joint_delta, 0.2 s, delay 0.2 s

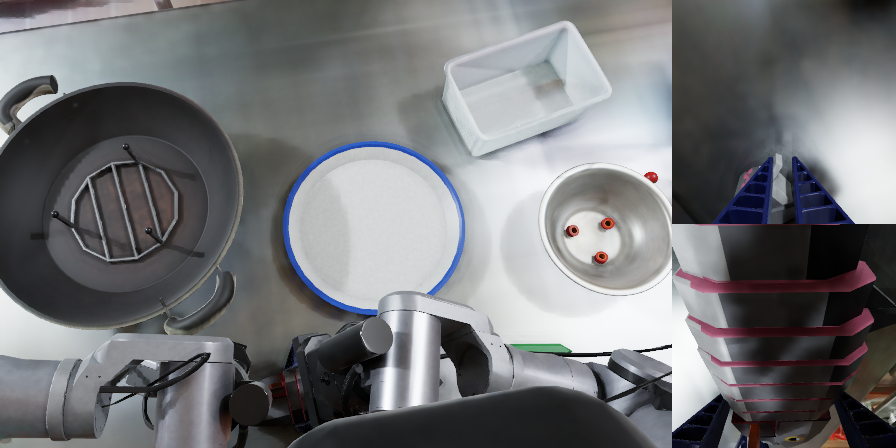R joints -26 -23 52 -123 -38 86 67, 177 64 16, -3 40 -92, -100 -7 0, 75. L joints -63 57 -84 -138 51 85 -76, 204 154 23, 10 10 -99, 90 -43 5, 17. Camera 155 11 838, 30 -5 -95, -17 -99 0

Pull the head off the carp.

R500500500500500500500459 L525515497472422486453499
